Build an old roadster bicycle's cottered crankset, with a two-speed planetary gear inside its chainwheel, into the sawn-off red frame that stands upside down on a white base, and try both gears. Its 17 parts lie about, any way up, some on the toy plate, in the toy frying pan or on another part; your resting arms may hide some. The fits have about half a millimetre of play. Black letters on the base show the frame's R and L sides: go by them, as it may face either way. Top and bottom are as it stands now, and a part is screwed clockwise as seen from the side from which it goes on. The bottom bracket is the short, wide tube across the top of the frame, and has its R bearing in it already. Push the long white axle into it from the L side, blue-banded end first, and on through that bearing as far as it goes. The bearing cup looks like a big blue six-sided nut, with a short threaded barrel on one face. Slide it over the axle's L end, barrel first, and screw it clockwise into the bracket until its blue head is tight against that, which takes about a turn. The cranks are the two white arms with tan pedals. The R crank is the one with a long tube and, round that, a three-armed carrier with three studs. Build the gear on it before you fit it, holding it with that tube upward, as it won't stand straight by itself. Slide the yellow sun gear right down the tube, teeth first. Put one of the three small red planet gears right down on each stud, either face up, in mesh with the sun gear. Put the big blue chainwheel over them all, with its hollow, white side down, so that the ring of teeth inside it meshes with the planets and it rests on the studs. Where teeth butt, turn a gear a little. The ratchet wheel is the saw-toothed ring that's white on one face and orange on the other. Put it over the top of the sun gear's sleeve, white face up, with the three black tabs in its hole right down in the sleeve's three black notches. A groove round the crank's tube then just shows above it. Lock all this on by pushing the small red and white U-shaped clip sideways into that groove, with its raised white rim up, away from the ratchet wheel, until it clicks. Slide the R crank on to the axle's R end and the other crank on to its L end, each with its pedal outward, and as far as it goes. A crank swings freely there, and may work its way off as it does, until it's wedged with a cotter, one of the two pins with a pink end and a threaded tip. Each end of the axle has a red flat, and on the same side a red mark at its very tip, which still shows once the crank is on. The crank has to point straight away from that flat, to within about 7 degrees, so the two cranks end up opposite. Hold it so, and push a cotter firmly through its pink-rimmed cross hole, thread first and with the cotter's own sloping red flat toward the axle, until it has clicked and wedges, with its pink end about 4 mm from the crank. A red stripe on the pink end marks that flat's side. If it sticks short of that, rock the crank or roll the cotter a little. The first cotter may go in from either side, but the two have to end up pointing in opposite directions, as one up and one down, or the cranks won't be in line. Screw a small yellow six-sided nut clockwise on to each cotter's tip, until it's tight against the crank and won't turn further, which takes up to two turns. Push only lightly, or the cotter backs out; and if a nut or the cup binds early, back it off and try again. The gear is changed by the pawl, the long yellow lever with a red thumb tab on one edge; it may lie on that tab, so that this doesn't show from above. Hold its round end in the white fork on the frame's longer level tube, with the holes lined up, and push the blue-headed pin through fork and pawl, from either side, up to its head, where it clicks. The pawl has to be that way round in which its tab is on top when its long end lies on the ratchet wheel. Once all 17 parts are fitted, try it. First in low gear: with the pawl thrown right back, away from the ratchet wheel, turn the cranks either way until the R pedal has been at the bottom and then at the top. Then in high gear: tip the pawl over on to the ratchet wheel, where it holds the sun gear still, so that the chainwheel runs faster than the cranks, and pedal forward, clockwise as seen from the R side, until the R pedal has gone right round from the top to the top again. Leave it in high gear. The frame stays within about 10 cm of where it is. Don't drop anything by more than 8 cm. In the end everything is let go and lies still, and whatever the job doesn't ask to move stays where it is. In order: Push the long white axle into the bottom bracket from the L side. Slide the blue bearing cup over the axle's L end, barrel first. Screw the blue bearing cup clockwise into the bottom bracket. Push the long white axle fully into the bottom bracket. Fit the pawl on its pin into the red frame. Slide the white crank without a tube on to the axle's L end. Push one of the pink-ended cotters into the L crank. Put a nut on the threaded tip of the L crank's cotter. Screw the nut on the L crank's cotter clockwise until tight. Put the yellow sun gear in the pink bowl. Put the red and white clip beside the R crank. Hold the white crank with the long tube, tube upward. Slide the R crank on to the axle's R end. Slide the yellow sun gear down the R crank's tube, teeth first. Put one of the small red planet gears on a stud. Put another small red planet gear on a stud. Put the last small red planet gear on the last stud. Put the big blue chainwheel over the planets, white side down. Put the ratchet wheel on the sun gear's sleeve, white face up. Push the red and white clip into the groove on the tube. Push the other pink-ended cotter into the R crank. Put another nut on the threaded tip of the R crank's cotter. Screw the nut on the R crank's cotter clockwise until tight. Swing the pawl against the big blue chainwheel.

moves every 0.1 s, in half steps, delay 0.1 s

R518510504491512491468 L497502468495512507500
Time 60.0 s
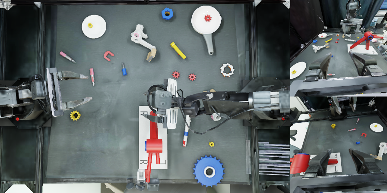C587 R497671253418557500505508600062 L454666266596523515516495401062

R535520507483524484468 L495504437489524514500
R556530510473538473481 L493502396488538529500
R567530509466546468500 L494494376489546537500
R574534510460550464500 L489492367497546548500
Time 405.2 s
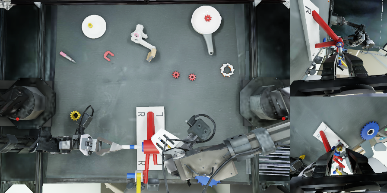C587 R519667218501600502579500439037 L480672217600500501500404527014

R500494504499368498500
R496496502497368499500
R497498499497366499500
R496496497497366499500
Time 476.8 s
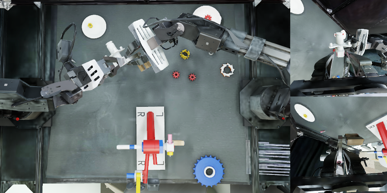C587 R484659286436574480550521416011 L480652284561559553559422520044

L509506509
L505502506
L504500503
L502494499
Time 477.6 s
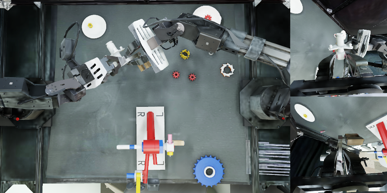C587 R484659286436574480550521416011 L482653285561559553558421520029

L499498498500500500473
L499498498500500500473
L501496497499500498473
L501496497
hold
hold
L500496500
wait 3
R500500500500500500517
R500500500500500500517
R500500500500500500513
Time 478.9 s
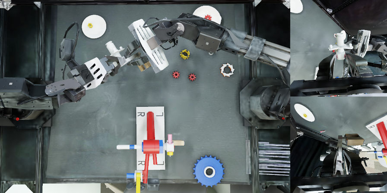C587 R484659286436574480550521416019 L481653285561558553557421521029

hold
hold
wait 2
R518482504
R532464511
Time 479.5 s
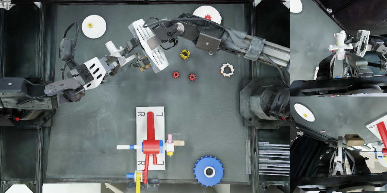C587 R484659286436574479550520416026 L481652285562558553557421521029

R541450515
R545446522
R531464518
R519482511
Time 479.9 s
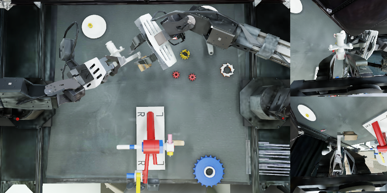C587 R489652288436574479551520416026 L481652285562558553557421520029

R509494504
R506496504
R505496506
R506496504
R504496504
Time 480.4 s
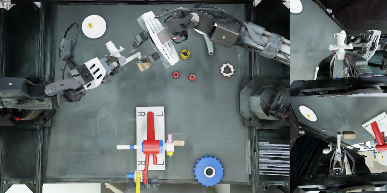C587 R491651288436574479551520416026 L481653285561558553557421520029

R504498504
hold
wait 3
L493500490503516501490
L486500480505530502490
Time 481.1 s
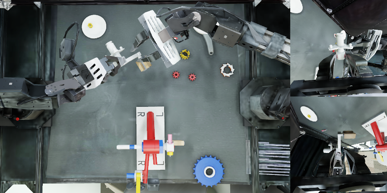C587 R491651288436574480550521416026 L481653285562558552558421519029

L481498471510548497490
L480500465513556496490
L487506462520560490490
L493510459523560488490
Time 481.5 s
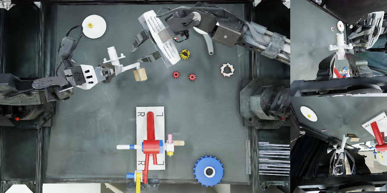C587 R491651288436574479551521416026 L479654279575555536561421492029

L503516458529558486490
L511516459531554482490
L517520458529548483490
L515516472524532486490
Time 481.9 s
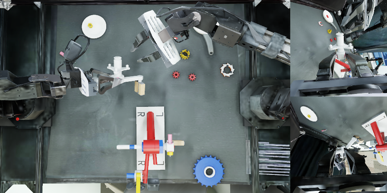C587 R491651288436574479551521416026 L479658271588544516546423456028

L521520476524528481490
L536528473531530478490
L546538468541534475490
L557542467546528472490
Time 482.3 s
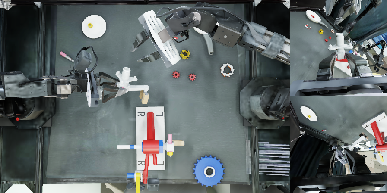C587 R491651288436574479551521416026 L484663266594533504526434430028

L563546466551524472490
L570546465553518471490
L576544473555514470490
L584536480555506468490
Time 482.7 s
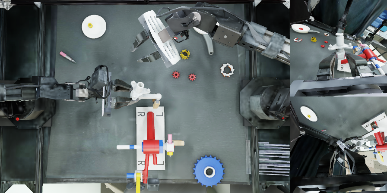C587 R491651288436574479550520416026 L495674260598521497505462408028

L588532483556500465490
L576524486545496469490
L563518491534494474490
R520518508504496491500 L538502501518494482490
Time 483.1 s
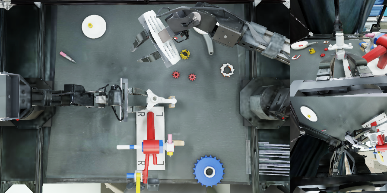C587 R491651288436574479550520416026 L508683256600507498498495400028

R539538512509490482500 L519488506505496488490
R564558521516484474500 L509480509500496491490
R581570528519480470500 L506480508498496492490
R589578529519478466517 L506478508498496492490
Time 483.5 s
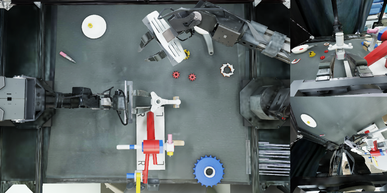C587 R498657291446582481558520421026 L510685255600503499499501400028

R591578530519478466517 L506478508496498493490
R592578528521478465510 L504484504
R592578528521478465500 L503486505
R592576528521478465500 L502490504
